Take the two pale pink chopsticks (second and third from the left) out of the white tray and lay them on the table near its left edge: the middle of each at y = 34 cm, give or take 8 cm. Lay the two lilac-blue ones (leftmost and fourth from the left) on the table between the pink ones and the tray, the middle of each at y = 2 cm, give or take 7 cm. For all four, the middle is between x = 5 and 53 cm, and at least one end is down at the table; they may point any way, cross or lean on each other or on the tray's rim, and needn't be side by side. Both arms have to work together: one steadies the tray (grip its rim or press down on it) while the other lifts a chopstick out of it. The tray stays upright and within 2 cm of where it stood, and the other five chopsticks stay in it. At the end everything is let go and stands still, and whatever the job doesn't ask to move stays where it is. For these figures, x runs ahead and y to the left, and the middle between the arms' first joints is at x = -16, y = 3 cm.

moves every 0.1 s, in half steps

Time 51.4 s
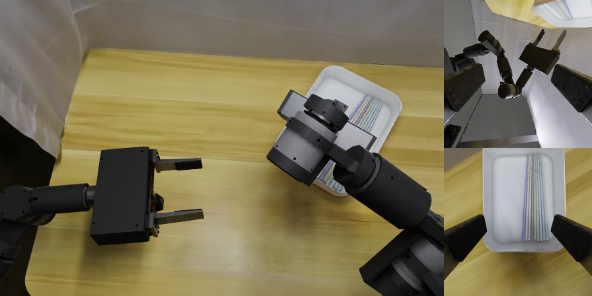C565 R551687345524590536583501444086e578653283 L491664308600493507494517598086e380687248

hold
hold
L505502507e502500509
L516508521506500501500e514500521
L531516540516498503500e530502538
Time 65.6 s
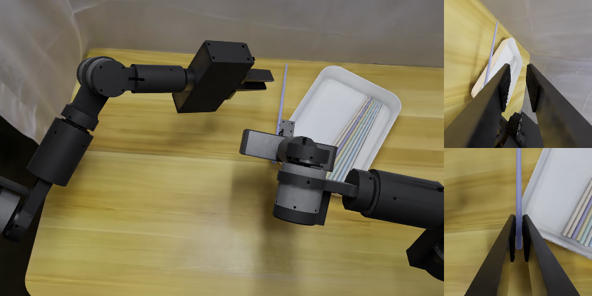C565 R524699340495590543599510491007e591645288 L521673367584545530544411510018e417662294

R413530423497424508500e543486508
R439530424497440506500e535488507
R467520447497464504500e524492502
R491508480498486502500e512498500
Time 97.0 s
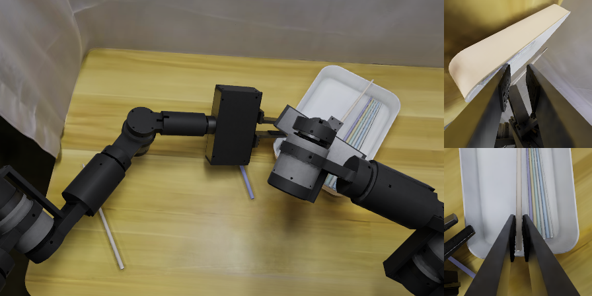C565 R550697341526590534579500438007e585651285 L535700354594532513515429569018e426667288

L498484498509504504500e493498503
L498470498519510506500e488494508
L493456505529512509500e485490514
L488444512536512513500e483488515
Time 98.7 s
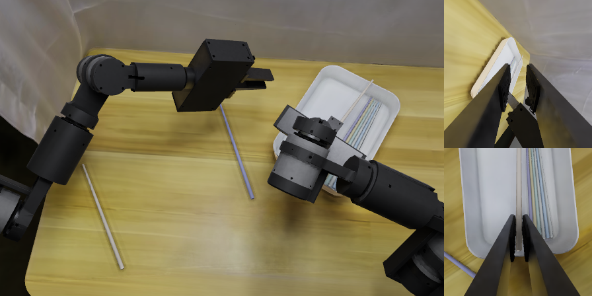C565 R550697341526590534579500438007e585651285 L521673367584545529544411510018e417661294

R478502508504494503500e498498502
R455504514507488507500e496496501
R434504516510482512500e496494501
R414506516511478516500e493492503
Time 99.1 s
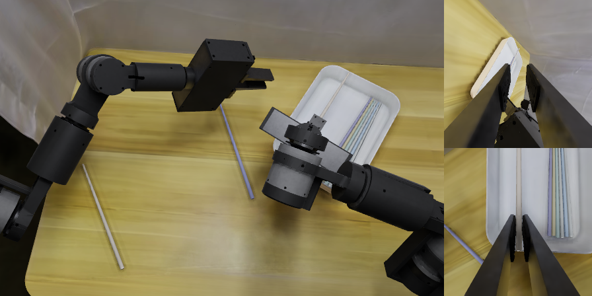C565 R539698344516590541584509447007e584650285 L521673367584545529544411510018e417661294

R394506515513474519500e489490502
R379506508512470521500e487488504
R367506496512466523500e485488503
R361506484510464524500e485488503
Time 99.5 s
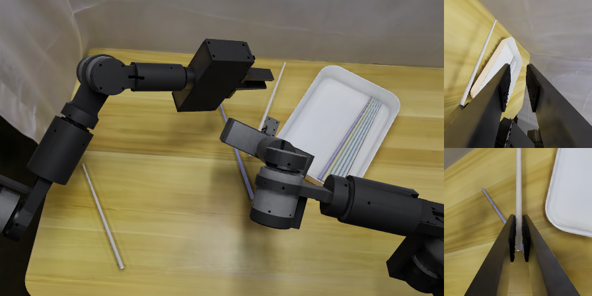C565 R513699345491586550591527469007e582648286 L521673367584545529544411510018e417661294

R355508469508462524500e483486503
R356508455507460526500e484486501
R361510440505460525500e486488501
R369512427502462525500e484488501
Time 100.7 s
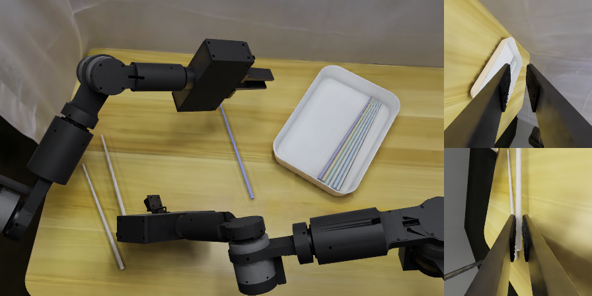C565 R452705302428568518570567526007e574642286 L521673367584545529544411510018e417661294

R488502475497492504500e498498500
R496502491e500500500
hold
hold
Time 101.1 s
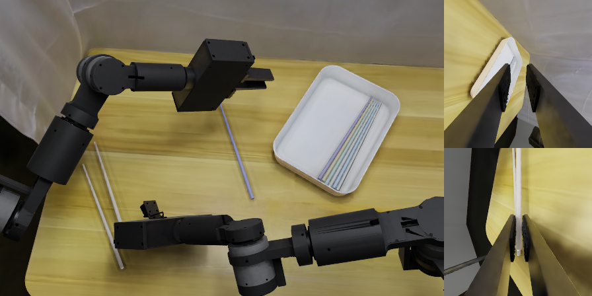C565 R451706300427567516568568527007e574642286 L521673367584545529544411510018e417661294

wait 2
R500506500
R500512500
R500516500e505540485
R500516500e506548479
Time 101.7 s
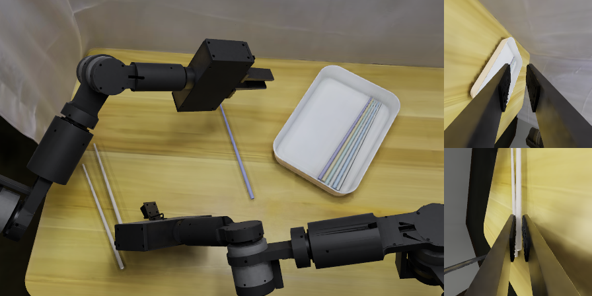C565 R451708299427567515568568528007e574646284 L521673367584545529544411510018e417661294

R500516498
R500514498
R500510498
R500508500e501532482
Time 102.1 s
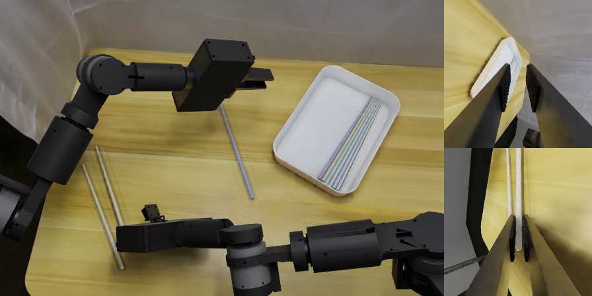C565 R451710299427567515568568527007e574649283 L521673367584545529544411510018e417661294

R500504502500502500511e501528484
R500502498498502502511
R500500500500500500505
hold
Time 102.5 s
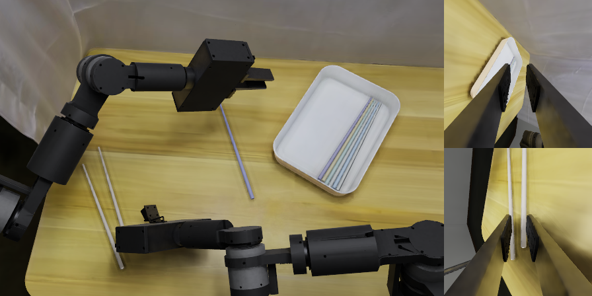C565 R450710299427566515568569527018e574653281 L521673367584545529544411510018e417661294

hold
hold
R502492500
R502484500
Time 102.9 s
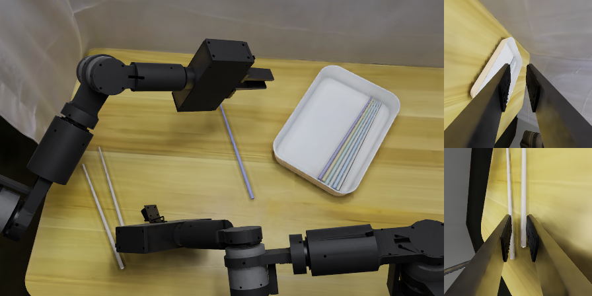C565 R450710299427567516568568527018e574653281 L521673367584545529544411510018e417661294

R504480501
R504478499e507514493
R506480499e508520491
R507482497
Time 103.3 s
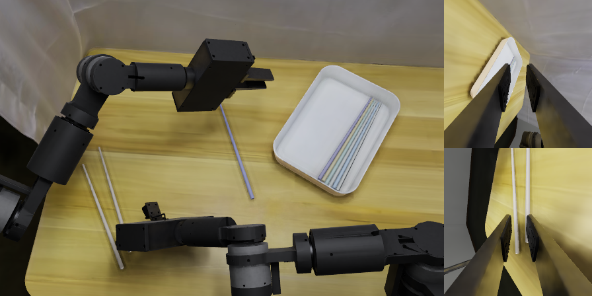C565 R452706299427567516568568527018e575654280 L521673367584545529544411510018e417661294

R504488499
hold
hold
hold
R501498504e500502500
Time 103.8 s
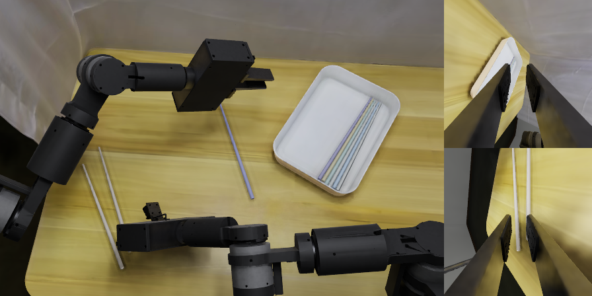C565 R452705299427567516568568527018e576654281 L521673367584545529544411510018e417661294

R509496518503504496500e502502498
R520492536507508493500e500504498
R531488554510512492500e503506496
R542486571510518488500e503506496
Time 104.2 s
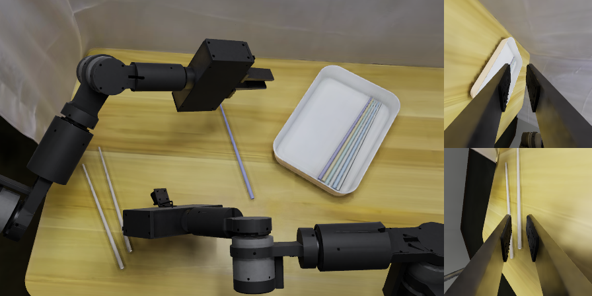C565 R458703308433570525574563525018e577655280 L521673367584545529544411510018e417661294

R558484582511522484500e501508496
R575480591512526482500e503510494
R592480594512530480500e503512494
R609482593508534477500e503512492
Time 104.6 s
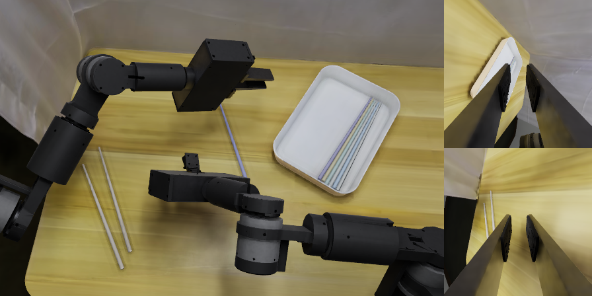C565 R475699328450575543586549513018e577657279 L521673367584545529544411510018e417661294

R626486588505536474500e501512492
R640488577501538474500e502514490
R653492563497542473500e504516491
R658498546495542475500e504514491
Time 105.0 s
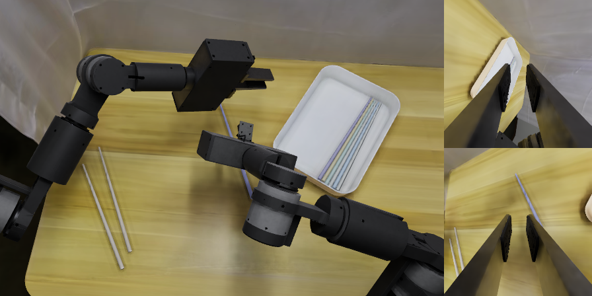C565 R502696342477581553594534490018e578659278 L521673367584545529544411510018e417661294

R658502527490542476500e504516491
R651506508486540477500e502514490
R640506491486536477500e502514490
R626506481485534481500e502512490
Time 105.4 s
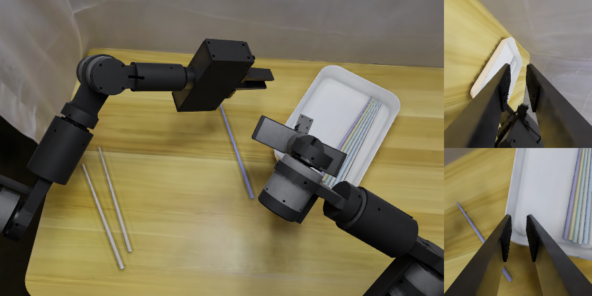C565 R538697345510588547589513457018e578663276 L521673367584545529544411510018e417661294

R607506473484530485500e501510492
R585506471486524487500e499508494
R559504476490516490500e499506494
R533502486495510495500e500504498
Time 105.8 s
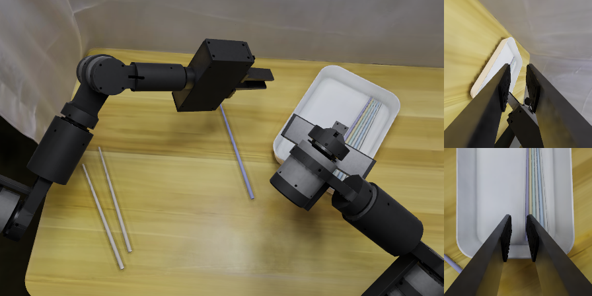C565 R553698340523590537583502444018e578664274 L521673367584545529544411510018e417661294

R511500494e500502500
hold
hold
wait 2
R498516500e501506494
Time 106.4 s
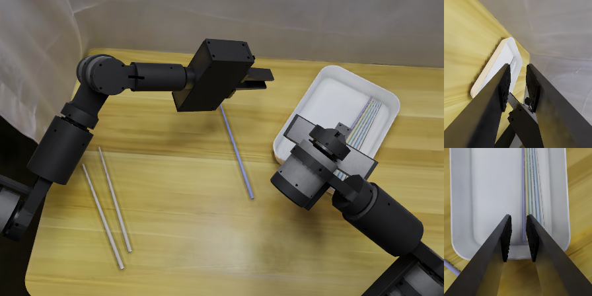C565 R554699339525590536582501442018e578665274 L521673367584545529544411510018e417661294

R496546497e505518485
R495550495500498500500e506520481
R499526496e504512491
R500506500
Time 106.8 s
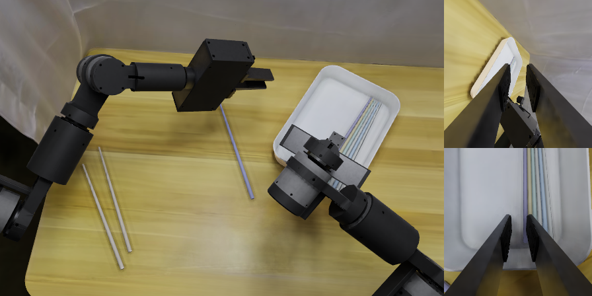C565 R554706338524590536582501443018e579668271 L521673367584545529544411510018e417661294

hold
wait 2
L505506495498500500500e500502498
L515520483489500496500e505506495
L528536469476502489500e510510492
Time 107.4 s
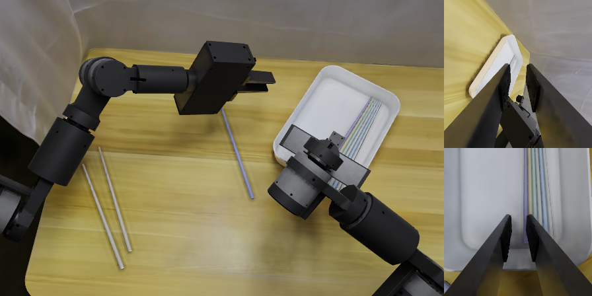C565 R553706338524590536582501443018e579668271 L522674366585545528543411513018e417661294

L536550460466502484500e512512488
L539560456461500481500e515516486
L536562458457496480500e517516485
L531562465455492481500e519516483
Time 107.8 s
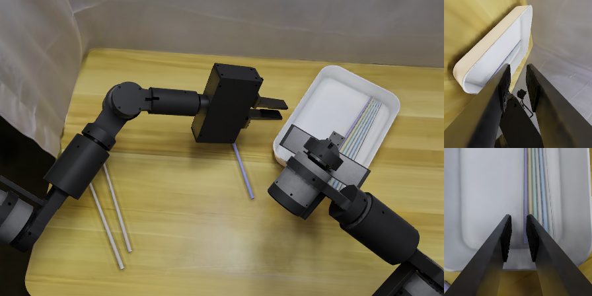C565 R553706338524590536582501443018e579668271 L530686357590540516531413538018e420665291

L523560476456490484500e521514484
L515556486460488484500e519512485
L507548493466488488500e515510486
L502536498475490491500e510508490
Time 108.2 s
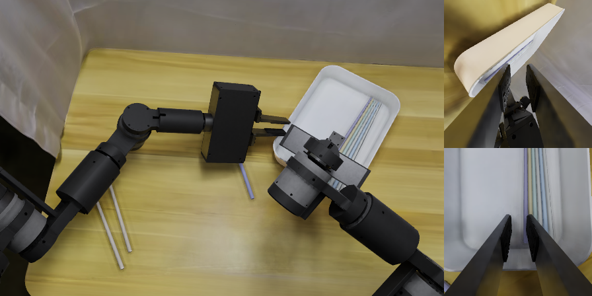C565 R553706338524590536582501443018e579668271 L533698354593533513517427566018e424668288

L502520500487492494500e505506493
L502508500494496497500e503504496
L500504498
hold
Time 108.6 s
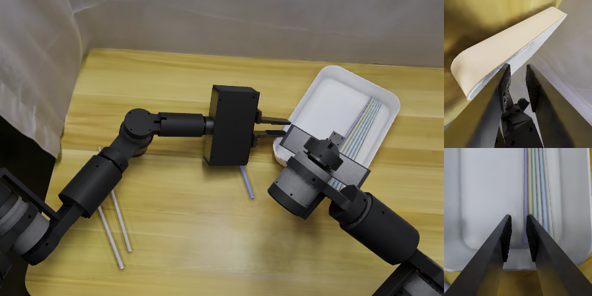C565 R553706338524590536582501443018e579668271 L534699354594531514513429569018e424668287

hold
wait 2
R502508502
R502516502
R502520500
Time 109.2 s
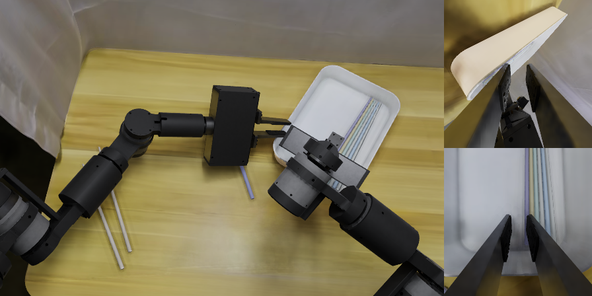C565 R553707339524590536582501443018e580668271 L534699354594531514513429569018e424668287

R500520500e524494513
R500514500e529488520
R504508503
R502504500
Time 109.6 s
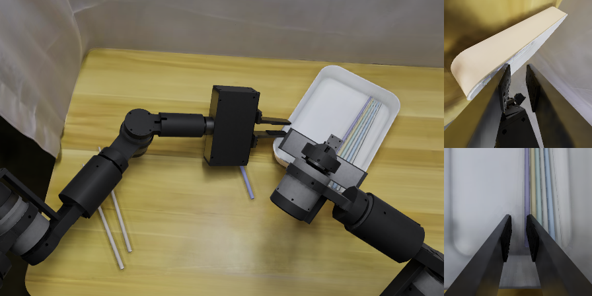C565 R554710339524590536582501443018e584667273 L534699354594531514513429569018e424668287

R500502500
R495502503e511484516
R491502506e510480520
R488500510
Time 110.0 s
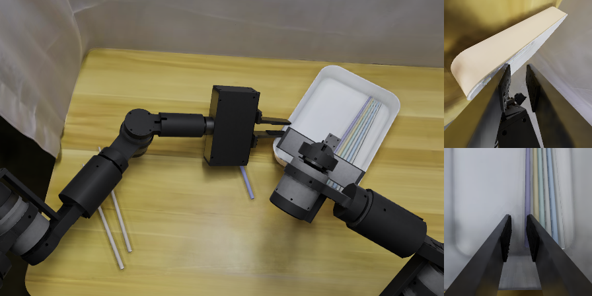C565 R553711340524590536582501443018e585665275 L534699354594531514513429569018e424668287

R484500511
R487500506
R489500506e503480517
R486500508e503476519
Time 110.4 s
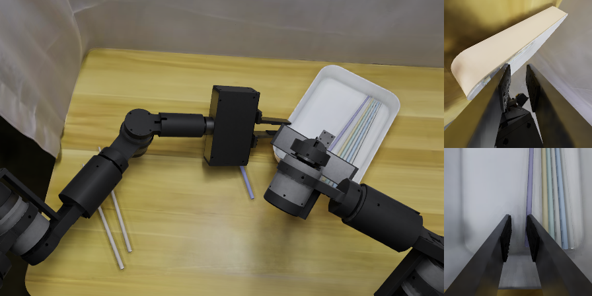C565 R550710341524590536582501443018e584662277 L534699354594531514513429569018e424668287

R491500506
R495492503
R496484501
R505482497
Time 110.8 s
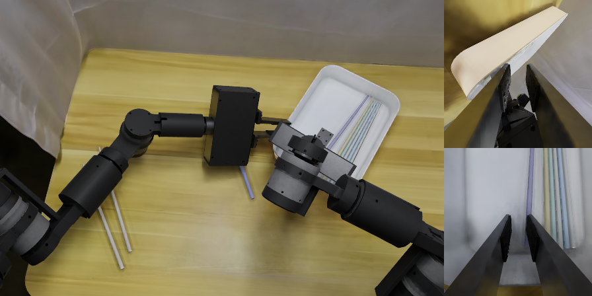C565 R549709342524590536582501443018e584660279 L534699354594531514513429569018e424668287

R511484494e518490512
R516486491e524490511
R518484489
R511492494
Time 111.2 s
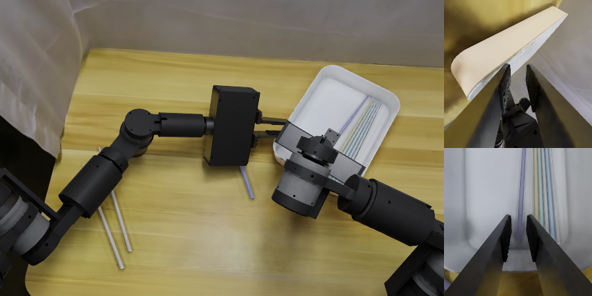C565 R552706340524590536582501443018e587659280 L534699354594531514513429569018e424668287

hold
hold
hold
R498506500500504500500
R498512500500508500500
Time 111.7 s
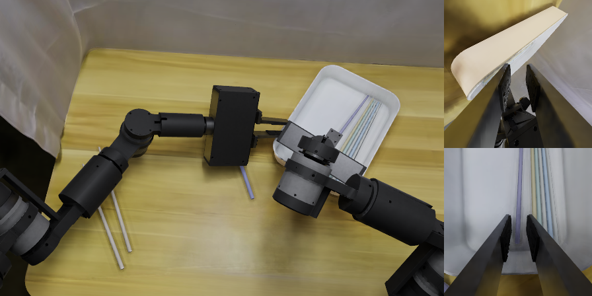C565 R552706340525590535581501442018e588659280 L534699354594531514513429569018e424668287

R500516502498508500500
R498516502500506500500
R498516500
R500516500
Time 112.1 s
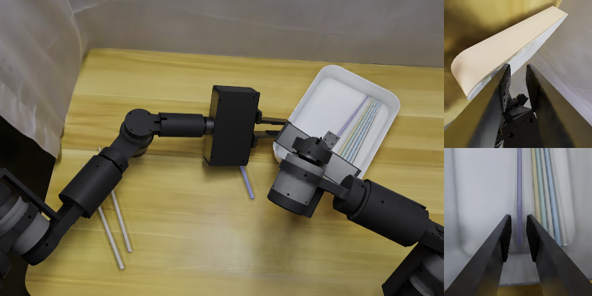C565 R552710340526590534579501438018e586660280 L534699354594531514513429569018e424668287

R500514500e507494505
R500512500e507492507
R502508500
R500504500
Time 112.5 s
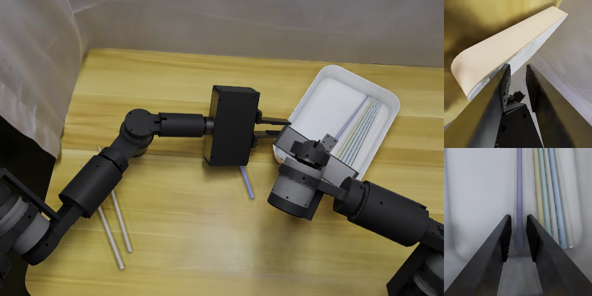C565 R552712340526590534579501438018e587660280 L534699354594531514513429569018e424668287

R500502498500500500488
R502502498500500500488
hold
hold
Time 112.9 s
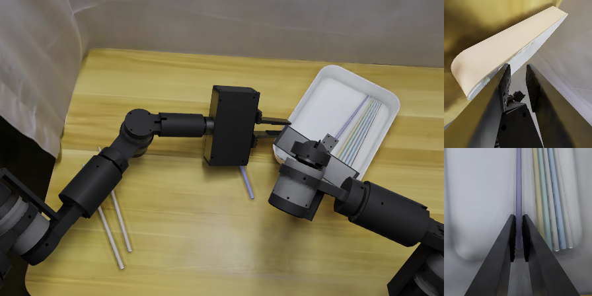C565 R552712340526590534579501438007e588660280 L534699354594531514513429569018e424668287

R500492500
R500486500
R500482500
R500478500e504484513
R500476500e504482513
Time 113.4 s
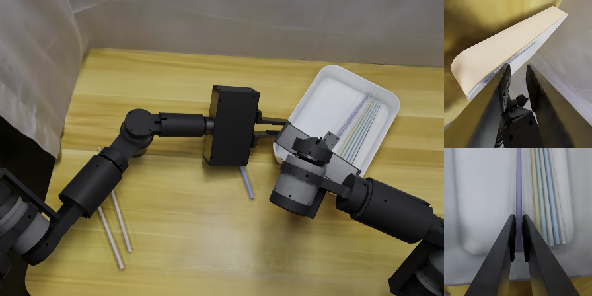C565 R552709340526590534579501438007e588658281 L534699354594532514513429569018e424668287

R502476500
R500478500
R500478500
R500478500
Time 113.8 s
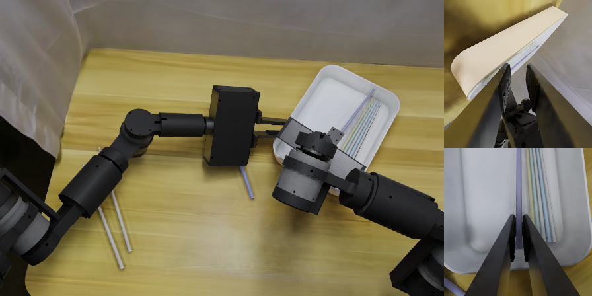C565 R553704340527590534578500438007e588656283 L534699354594532514513429569018e424668287

R500478500
R500476500
R500476502
R500478502
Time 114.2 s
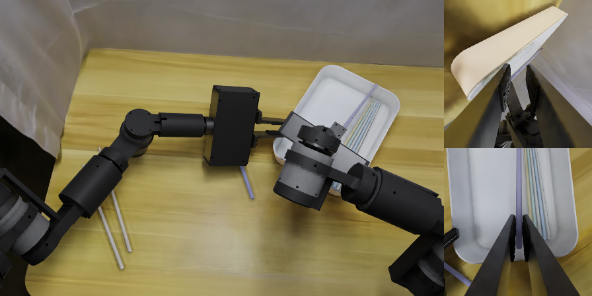C565 R553699340526590534578501438007e588653284 L534699354594532514513429569018e424668287

R500478500
R500488500
hold
hold
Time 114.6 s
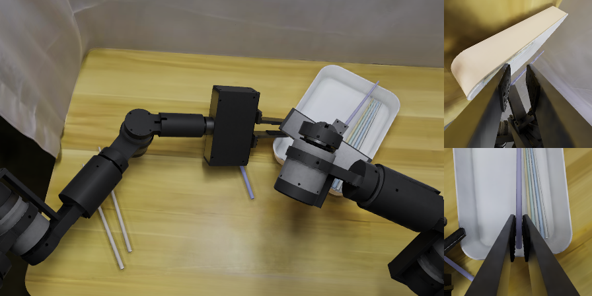C565 R553697340526590534578501438007e588652285 L534699354594532514513429569018e424668287

hold
L500496500504502501500e502498502
L500484500511506504500e497496506
L498470500519510508500e490492508
L493456503528512511500e486490512
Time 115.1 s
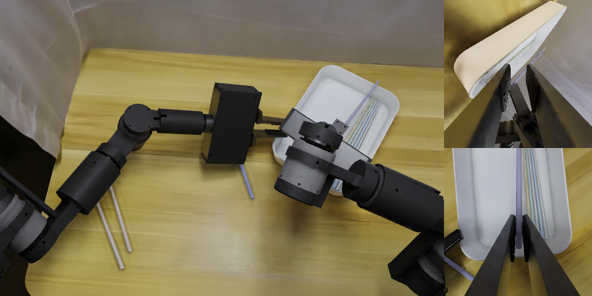C565 R553697340526590534578501438007e588652285 L533697353593535513521423561018e423667288

L488444512538512513500e481490515
L480438521544510516500e479488516
L470434531545508519500e479486516
L462434542545504519500e479486516
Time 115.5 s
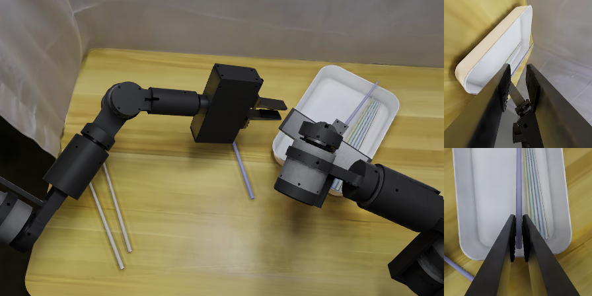C565 R553697340526590534578501438007e588652285 L529686357590541517533413536018e419665291

L457436547543500518500e479486514
L457440545538496515500e482488511
L464452538528496511500e486492508
L477470524517496507500e493494505
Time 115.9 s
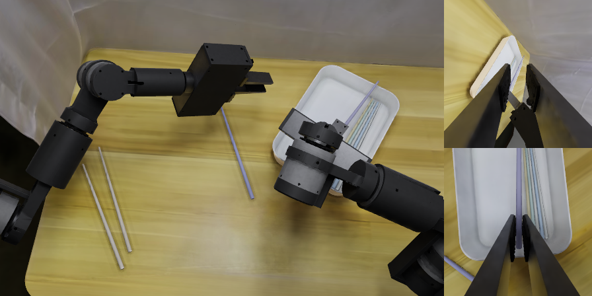C565 R553697340526590534578501438007e588652285 L521674366585545530543410512018e416663293

L490486508508498503500e495498503
L498496502
hold
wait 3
R489500502500494502500e504496503
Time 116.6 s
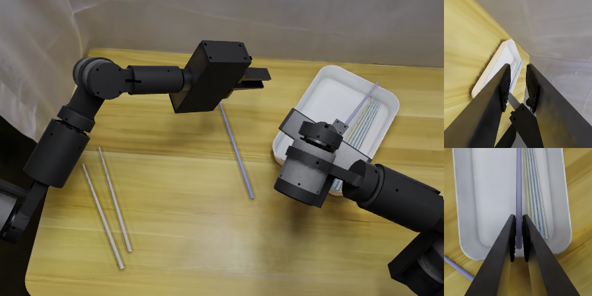C565 R552697340526590534579501439007e588652285 L520673367584545532544411509018e415662294

R463500511501472506500e515490507
R434498516504446509500e530484512
R412502504506430511500e542480514
R402508482504420511500e548476513
